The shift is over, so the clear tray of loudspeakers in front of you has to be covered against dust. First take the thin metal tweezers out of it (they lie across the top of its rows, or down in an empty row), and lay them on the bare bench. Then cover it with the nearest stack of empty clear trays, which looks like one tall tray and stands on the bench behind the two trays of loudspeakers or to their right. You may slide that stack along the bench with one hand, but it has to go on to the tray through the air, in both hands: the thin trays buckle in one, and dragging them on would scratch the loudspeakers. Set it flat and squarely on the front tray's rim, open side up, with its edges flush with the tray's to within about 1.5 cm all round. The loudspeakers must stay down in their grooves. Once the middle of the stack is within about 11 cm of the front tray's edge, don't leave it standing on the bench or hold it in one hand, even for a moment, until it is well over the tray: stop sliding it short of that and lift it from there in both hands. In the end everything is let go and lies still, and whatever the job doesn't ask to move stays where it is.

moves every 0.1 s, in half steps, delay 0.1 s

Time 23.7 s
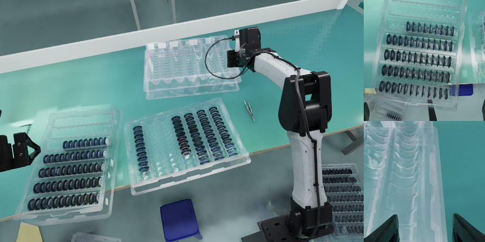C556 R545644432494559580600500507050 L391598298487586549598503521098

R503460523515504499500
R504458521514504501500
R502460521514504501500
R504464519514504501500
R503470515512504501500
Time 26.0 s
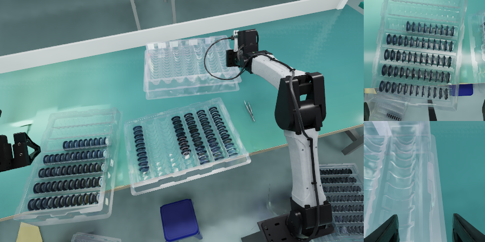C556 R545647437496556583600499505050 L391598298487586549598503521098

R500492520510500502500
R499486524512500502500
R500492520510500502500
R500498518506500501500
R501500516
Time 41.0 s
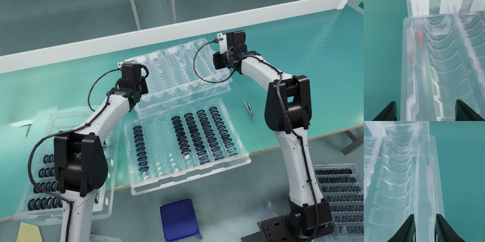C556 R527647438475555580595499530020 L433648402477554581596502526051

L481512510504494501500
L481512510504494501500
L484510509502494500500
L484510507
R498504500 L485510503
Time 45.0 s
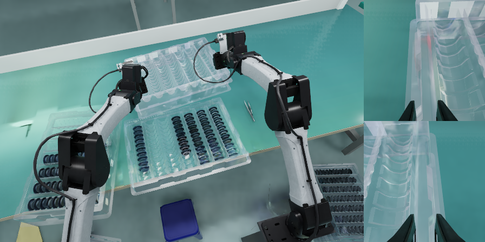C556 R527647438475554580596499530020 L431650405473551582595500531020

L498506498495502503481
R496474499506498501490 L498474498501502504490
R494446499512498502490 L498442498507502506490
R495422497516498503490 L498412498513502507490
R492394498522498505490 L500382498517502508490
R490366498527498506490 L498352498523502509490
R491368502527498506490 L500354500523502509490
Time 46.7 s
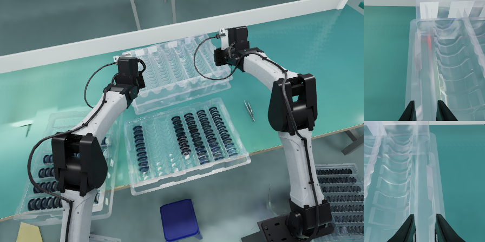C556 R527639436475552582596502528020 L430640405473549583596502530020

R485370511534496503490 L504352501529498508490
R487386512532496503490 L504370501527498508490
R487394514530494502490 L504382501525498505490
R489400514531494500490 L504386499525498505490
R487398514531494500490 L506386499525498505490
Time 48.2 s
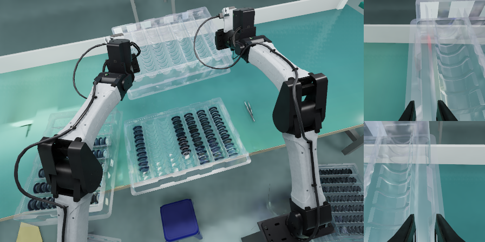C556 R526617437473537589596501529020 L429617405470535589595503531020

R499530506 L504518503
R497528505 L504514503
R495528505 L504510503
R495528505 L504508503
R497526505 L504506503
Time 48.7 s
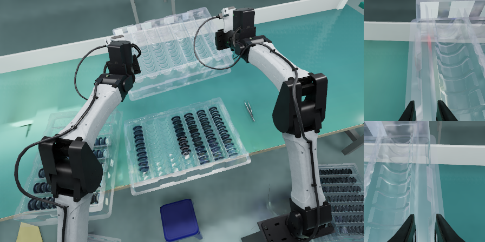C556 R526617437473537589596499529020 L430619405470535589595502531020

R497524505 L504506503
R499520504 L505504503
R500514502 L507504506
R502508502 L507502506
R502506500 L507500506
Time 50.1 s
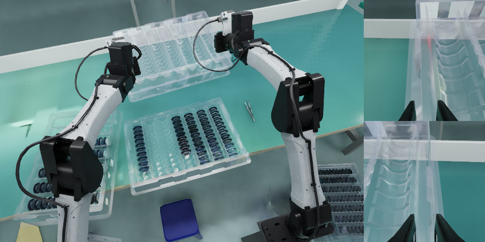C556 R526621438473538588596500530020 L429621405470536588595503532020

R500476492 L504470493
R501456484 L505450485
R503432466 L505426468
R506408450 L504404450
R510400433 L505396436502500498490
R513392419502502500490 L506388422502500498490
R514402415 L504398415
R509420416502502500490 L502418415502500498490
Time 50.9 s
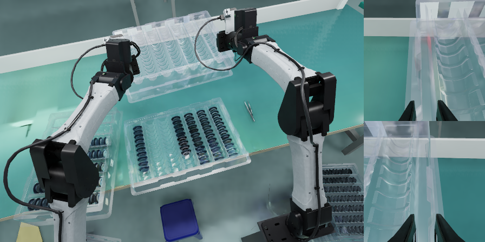C556 R527615431474540588596500528020 L430615399471539587595503530020

R507446418 L500440414
R507458420498500500490 L501452418498498500490
R509464418498502500490 L503460419498500498490
R509460418 L503458417
R508462412502502500490 L500460410502498498490
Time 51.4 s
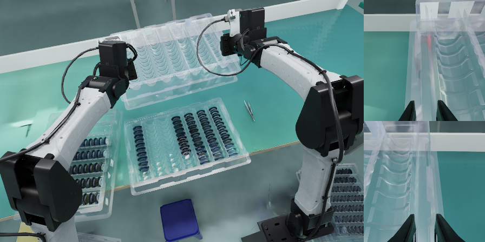C556 R529612417476544586596500527020 L431611386473543586596503529020

R508462414502500500490 L500458410504498499490
R508466414 L502462413504498499490
R508472414504500501490 L502470413504500499490
R506484411504500501490 L500480410
R504492413502500500490 L499488408502498498490
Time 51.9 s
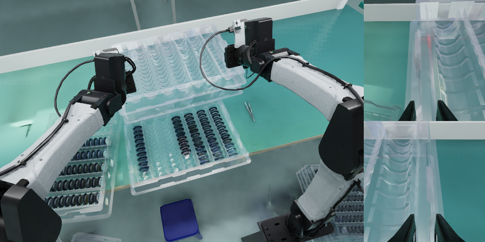C556 R531612400478547585597500526020 L433612372475546585596503527020

R504498413502500500490 L499492410502498500490
R506500413500500500490 L500496410500498498490
R506502411 L501500408
R506504411500500500490 L501502408500498498490
R506508411 L501504408
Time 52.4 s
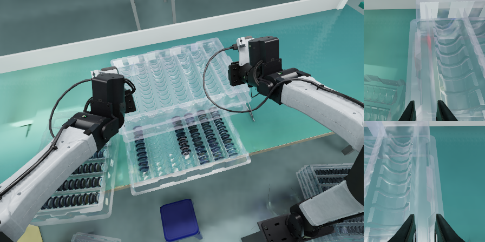C556 R532617383479550584597500524019 L434616356476548584597503526020

R506510413500500498490 L499506410500498498490
R504514413498500498490 L499512408498498498490
R504516413 L499514410
R506520411496500497490 L499518410496498497490
R509526410495500497490 L501526408495498497490
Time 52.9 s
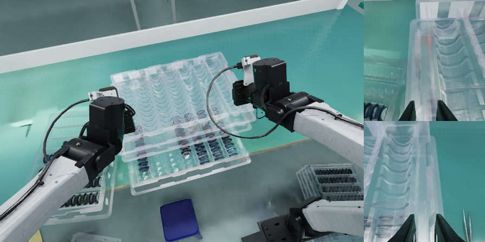C556 R534620367480550584597500523020 L435619341477549584597503524020

R508540416493500496490 L498540412495498497490
R506552422491500496490 L497552418493498496490
R504550442491500496490 L497548438492496498490
R504554462491500496490 L496552458494496499490
R503550478495500497490 L496548472
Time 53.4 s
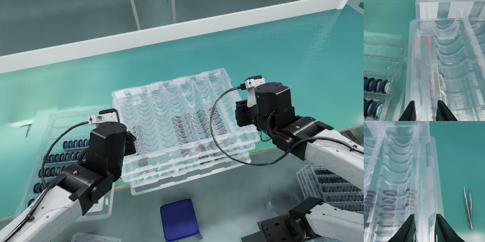C556 R535627353481552583598500522019 L436626328479551583597502523019

R499544484 L495542476
R499538487 L495536483
R499530494 L495528487
R499528496 L494526489
R499526496 L494524489
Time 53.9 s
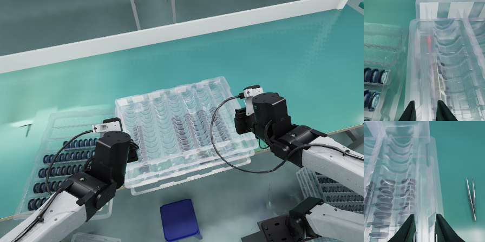C556 R535633351481553583598499522019 L436633326479552583597502523019

R499526496 L494524491
R501530496 L494528491
R501534496 L494532491
R499536496 L494534489
R499532496 L494530489
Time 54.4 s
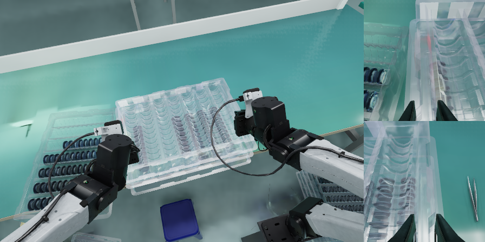C556 R535636351481552584598500522019 L436635326479551583597502523019

R499526496 L494524489
R501520496 L494520489
R501518496 L494516489
R501518496 L494516489
R501516494 L494516489
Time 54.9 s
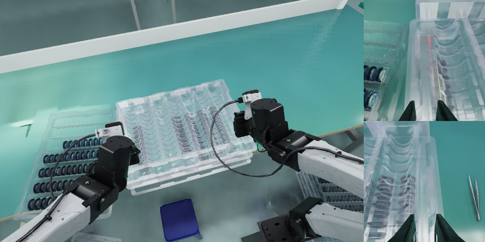C556 R535637352481552583597500522019 L436637326479551583597502523019

R501516494 L494516489
R503512495 L496514491
R503512495 L498512491
R503512495 L497508493
R501512494 L497508493
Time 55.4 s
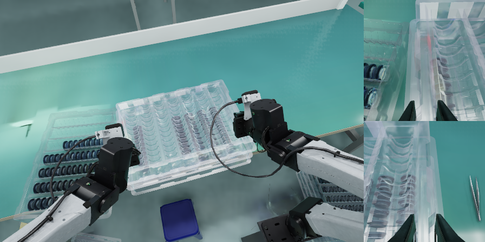C556 R535638352481552583597499523019 L436638326479551583597501524019

R503512495 L497508493
R503510495 L497506493
R503512495 L497506495
R503510495 L497506495
R503510495 L497506495
R503510495 L497506495
R503510495 L497506495
R503510496 L497506495
R503510496 L497506495
R503510496 L497506495
R501502496498500500537 L496498497500500502536
R500496498500500500537 L496492499502500502536
R501472504508500502529 L492468507509500504529
R502456509514500501500 L483452515515496507500
R501428515522500503500 L479426522524496511500
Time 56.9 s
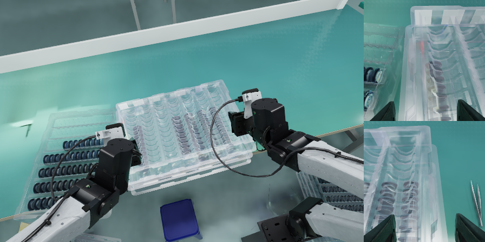C556 R534635352479547586597501523055 L438635326480548586597499523054

R498408520528500502500 L478404528530496512500
R497392526535500501500 L477386534536496514500
R498382528538502502500 L480376537540496515500
R502418521527502499500 L483406531528496512500
R506454511513504495500 L483442521516496510500
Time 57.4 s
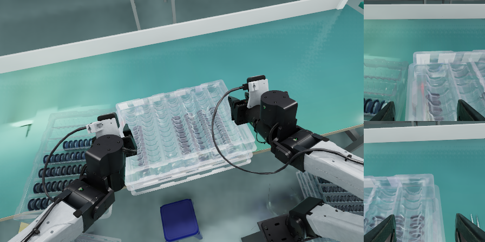C556 R532617356475527593597503525055 L437619329479529593598500522054

R507482506504504493500 L483470515507496508500
R509494504500504492500 L483484511501496504500
R507496504498504491500 L483488511
R508498502498504491500 L483490511
R508502502495504493500 L488492510
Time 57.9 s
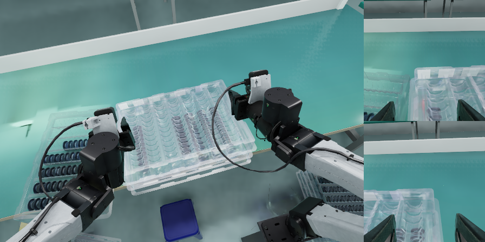C556 R532612357475522594597502525055 L436613331477523595597501523054

R506510499495502493500 L495500505
R504514499493502494500 L500508502
R502512498495500497500 L500512502
R502506498 L500512502
L502508502
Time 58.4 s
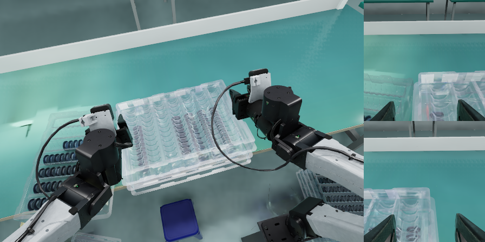C556 R533613357477524594597500523055 L435612331476523594597501524054

L504506501
L504502501
hold
R498496502
R498496502
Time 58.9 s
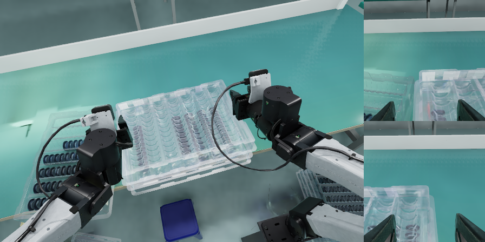C556 R533614357478525594597499523055 L435613332476524594597502524054

R498496500
hold
hold
hold
hold
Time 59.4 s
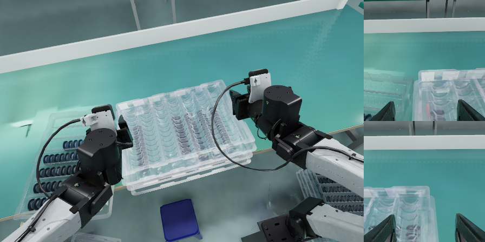C556 R533613357477525594597500524055 L435613332476524594597502524054

hold
hold
hold
hold
hold
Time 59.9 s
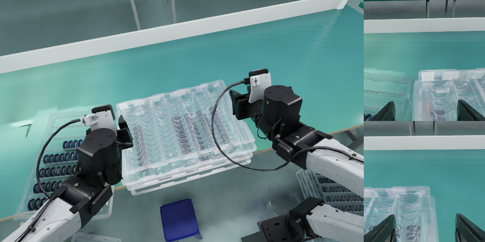C556 R533613357477525594597500524055 L435613332476524594597502524054

hold
hold
hold
hold
hold
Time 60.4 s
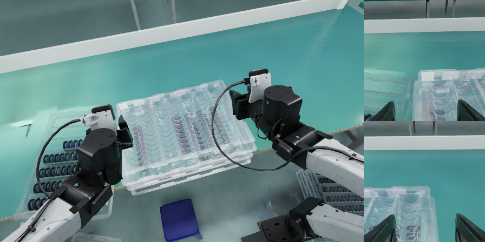C556 R533613357477525594597500524055 L435613332476524594597502524054

done
